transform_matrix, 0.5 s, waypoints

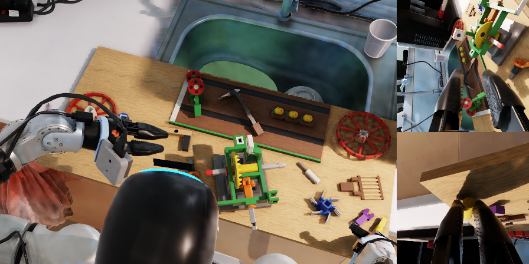R 172 -342 32, 48 -26 -84, 47 88 0, 12. L 230 72 203, 26 -87 -42, -46 27 -84, 23. Camera -90 -50 860, 47 8 -88, 16 -99 0
right matrix: -0.745 0.466 0.477 0.172 0.390 0.885 -0.256 -0.342 -0.541 -0.005 -0.841 0.032; gripper: 0.012
left matrix: -0.848 -0.461 0.261 0.230 -0.415 0.272 -0.868 0.072 0.329 -0.845 -0.422 0.203; gripper: 0.023

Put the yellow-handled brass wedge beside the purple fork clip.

right matrix: -0.744 0.468 0.476 0.174 0.390 0.884 -0.259 -0.344 -0.542 -0.007 -0.840 0.030; gripper: 0.000
left matrix: -0.849 -0.460 0.261 0.230 -0.415 0.273 -0.868 0.072 0.328 -0.845 -0.422 0.203
